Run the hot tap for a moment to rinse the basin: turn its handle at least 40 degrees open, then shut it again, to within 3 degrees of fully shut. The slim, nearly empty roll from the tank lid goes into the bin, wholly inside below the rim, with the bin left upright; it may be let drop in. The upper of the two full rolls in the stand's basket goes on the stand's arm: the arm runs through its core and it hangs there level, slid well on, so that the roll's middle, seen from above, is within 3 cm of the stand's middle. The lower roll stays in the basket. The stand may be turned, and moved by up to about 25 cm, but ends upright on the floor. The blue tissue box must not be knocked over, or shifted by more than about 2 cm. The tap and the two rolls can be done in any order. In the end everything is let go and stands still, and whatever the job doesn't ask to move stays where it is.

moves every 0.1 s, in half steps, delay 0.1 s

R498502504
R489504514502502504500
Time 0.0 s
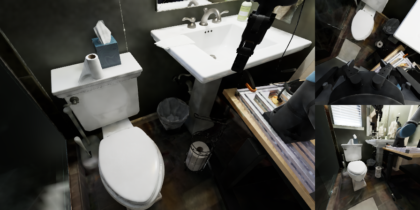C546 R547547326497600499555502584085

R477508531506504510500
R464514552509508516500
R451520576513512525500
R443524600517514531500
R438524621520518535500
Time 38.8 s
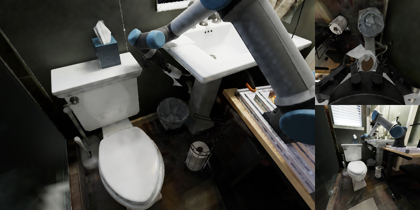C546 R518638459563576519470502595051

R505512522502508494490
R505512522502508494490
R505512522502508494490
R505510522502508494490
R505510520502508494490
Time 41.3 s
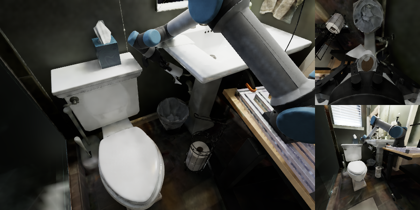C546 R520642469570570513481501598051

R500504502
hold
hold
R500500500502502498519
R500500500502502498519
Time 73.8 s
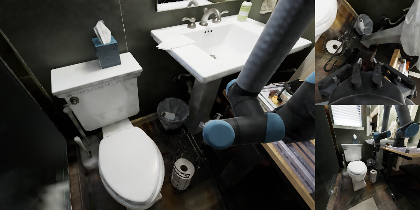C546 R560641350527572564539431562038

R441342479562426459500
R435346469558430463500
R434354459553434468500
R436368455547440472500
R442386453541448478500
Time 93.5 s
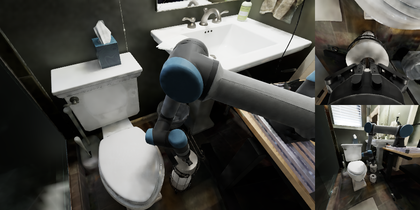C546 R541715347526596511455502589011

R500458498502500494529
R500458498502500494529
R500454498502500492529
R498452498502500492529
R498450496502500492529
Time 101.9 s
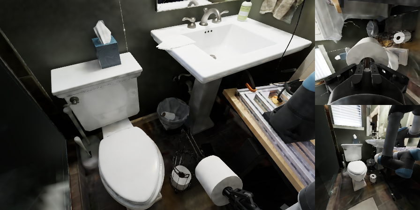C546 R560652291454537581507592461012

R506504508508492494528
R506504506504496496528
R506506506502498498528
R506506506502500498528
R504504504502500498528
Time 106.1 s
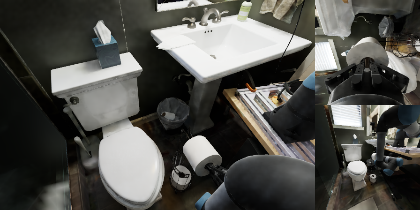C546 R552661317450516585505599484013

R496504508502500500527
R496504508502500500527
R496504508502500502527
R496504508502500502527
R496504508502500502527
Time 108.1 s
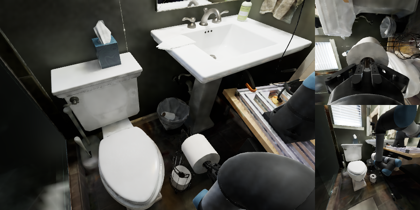C546 R551663320450513585504599487013

R500500500500500500487
R500500500500500500487
hold
hold
hold
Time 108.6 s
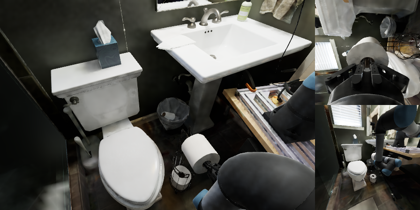C546 R551662320450513585504599487007

hold
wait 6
R507500488496498498499
R511502478494496494499
R516502467492496492499
R516502463490494490499
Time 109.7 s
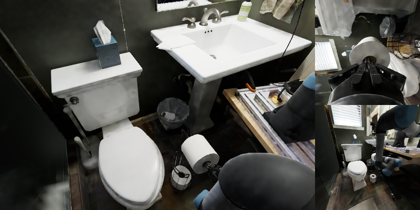C546 R552663319450514585505599486001

R514512467490496490499
R511522474490498492499
R507532480488500491499
R505540484488502493499
R503544484488504493499
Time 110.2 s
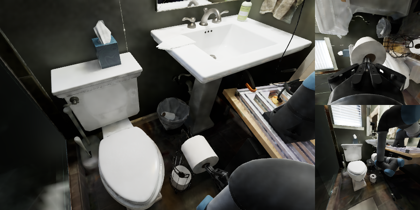C546 R554666315449521584511598482001

R503546486488504493499
R503536488492502494499
R502538492494502496499
R502540496494502496499
R502544498494504498499
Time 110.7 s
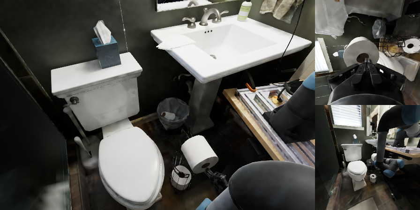C546 R554671313451527583513596477001

R500548500494504498499
R500550500494504498499
R500552502496504498499
R500552502496504496499
R500548502496504498499
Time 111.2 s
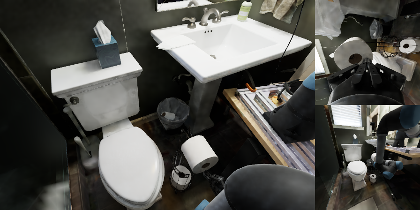C546 R554678313453530583514596474001

R500548506496506498499
R498546510496506498499
R497548514496508498499
R495548516496508498499
R495548518494508498499
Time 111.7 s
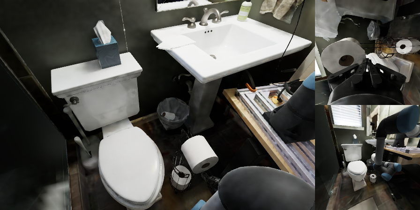C546 R554685314456532584514595472001

R495542516496506498499
R493528522496506498499
R491516530498506498499
R491506532
R490498534
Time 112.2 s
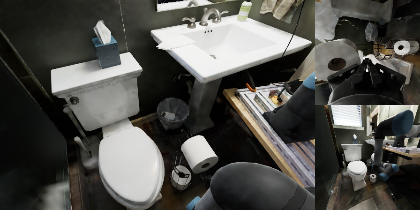C546 R553690317459534585514594470001

R489490532
R487488531
R484486533
R484486535
R484484537
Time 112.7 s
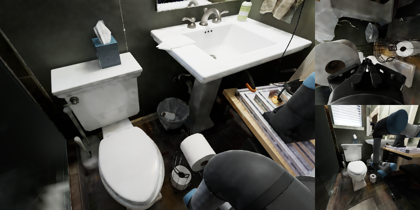C546 R552690323461534585515594469001

R482484537
R482484539
R487486529
R489490520
R494492510
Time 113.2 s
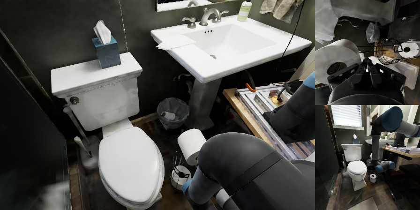C546 R550689328461534585515594469001

R494494504
R496504502
R496514500
R498524498
R498532498
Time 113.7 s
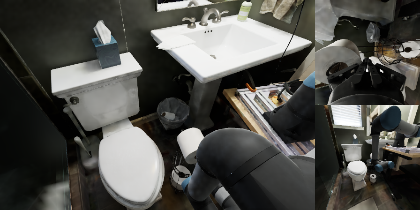C546 R549689329461534585515594469001

R502536490
R507534484
R509532478498498500499
R509526480
R509518478
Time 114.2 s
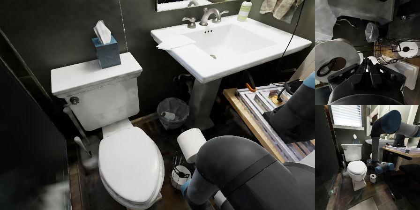C546 R549693328460534585514594469001

R509510478
R511506476498498498499
R511502476
R511502476
R511502476
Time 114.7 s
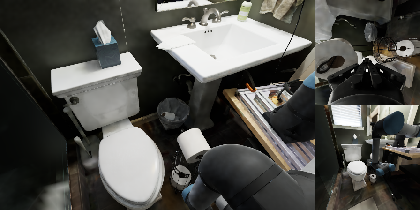C546 R550694324460535585515594468001

R511502478498498498499
R509502480
R509502482
R507502484
R507502486
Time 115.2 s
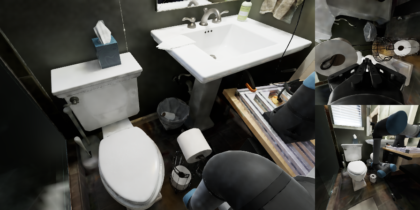C546 R551694321459536584515593468001

R507502488498498498499
R507502488
R506502490
R506500490
R504500490
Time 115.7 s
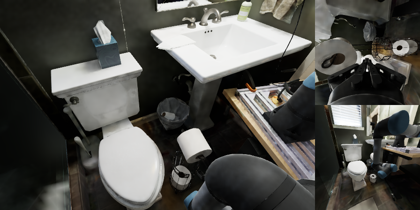C546 R552694320459537584516593467001

R504500490
R504500490
R504500490
R504500490
R504502490
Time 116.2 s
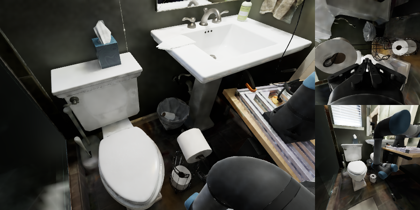C546 R552694318459537583516593467001

R504502492
R506502492500498500499
R504502494
R504502496
R504502496
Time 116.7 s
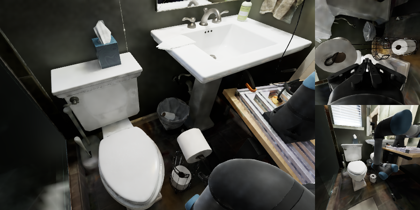C546 R553694317459537583516593467001

R504502498
R504502498
hold
hold
hold
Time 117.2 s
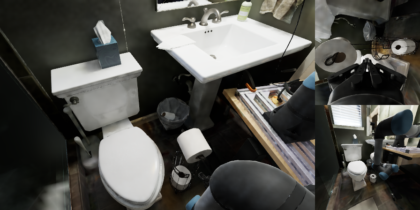C546 R553694317458537583516593467001

hold
hold
hold
R502496492498500498540
R505490482498500498540
R509486476498500498540
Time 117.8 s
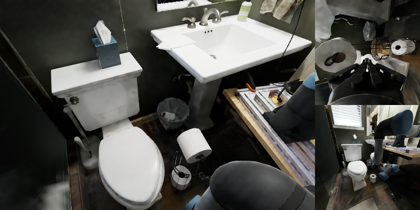C546 R553694317458537583517593467001

R509482470498500498540
R507480468496500500540
R507480470496500500540
R505482474496500500530
R503484476498498500529
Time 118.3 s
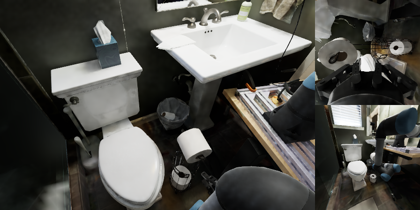C546 R555692313459539583518592466043

R503484478498498500524
R503486478498498500513
R503486478
R503486480
R501486482
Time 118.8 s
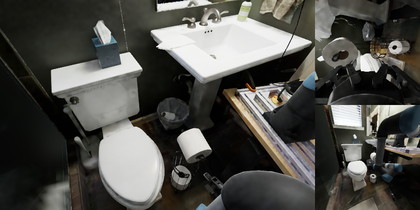C546 R557691311459539582519592465070

R501488484
R499488484
R499490486
R499490486
R499490486
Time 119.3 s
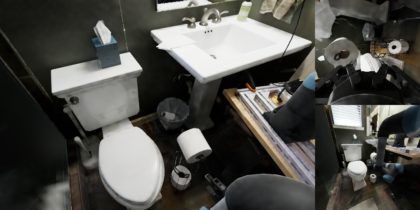C546 R557690309459540582519592465070

R499490488498500500500
R499490488
R499492488
R499492488
R499492488
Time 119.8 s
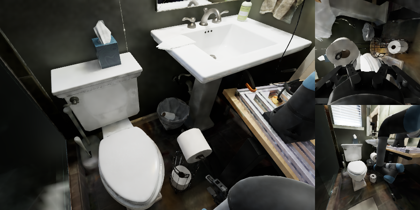C546 R558689307459540582520592465070

R499492488
R497490488
R496490490
R496490490
R496492490
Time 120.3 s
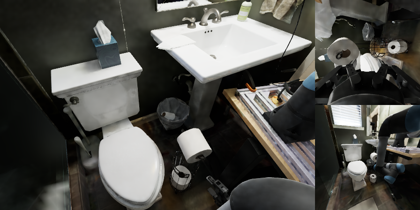C546 R558688306459540582520592465070

R496494492
R496494494
R496494494
R496494496
R496496496
R496496496
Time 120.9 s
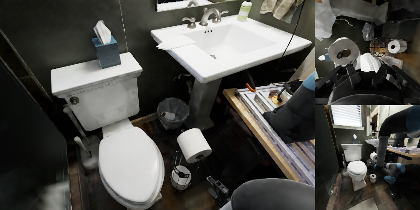C546 R558688306459540582520592465070

hold
hold
hold
hold
hold
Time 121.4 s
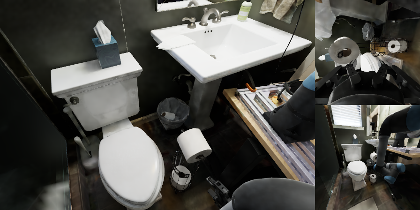C546 R558687305459540582519592465070

hold
hold
hold
hold
hold
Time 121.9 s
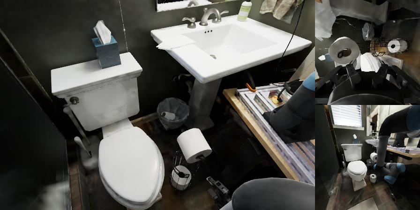C546 R558687305459540582519592465070

hold
hold
hold
hold
hold
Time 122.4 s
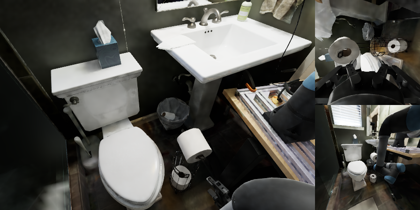C546 R558687305459540582519592465070

done
